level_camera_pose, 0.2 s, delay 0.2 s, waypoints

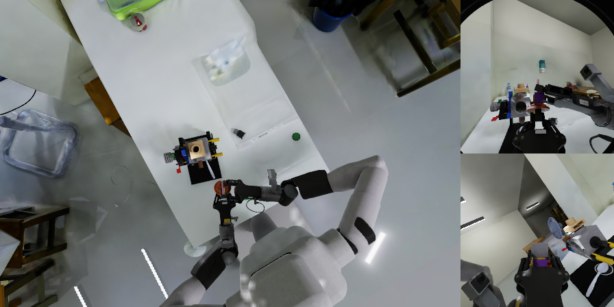R -28 1086 -76, -96 -28 8, -10 57 82, 43. L -37 1150 -81, -9 -19 98, 100 2 9, 16. Camera 1318, -1 100 5, 100 1 0
R493771231404472508490557582043 L491788230491481598600502509016

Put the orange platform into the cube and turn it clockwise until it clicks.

R493773234405471508490556582001 L491788230491481598600502509000
